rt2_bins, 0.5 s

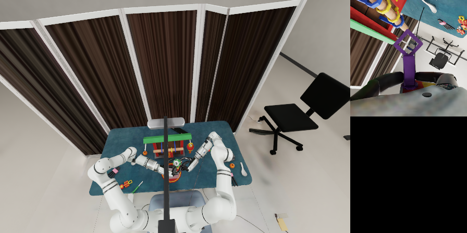R 324 -47 327, 47 86 -21, -81 33 -48, 15, tips 3 106 104, -9 120 135, -14 82 80, -29 82 69, -48 84 66. L 289 -28 389, 67 -70 -27, -75 -62 -23, 59, tips -2 86 123, 13 136 140, 14 82 76, 29 81 63, 47 85 58. Camera -106 -20 1255, 69 -2 -73, -7 -100 -4

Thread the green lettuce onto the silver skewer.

0 128 128 128 127 128 128 255 128 128 128 128 128 128 128 128 128 128 128 128 128 128 128 122 134 135 129 127 128 80 128 128 128 128 128 128 128 128 128 128 128 128 128 128 128
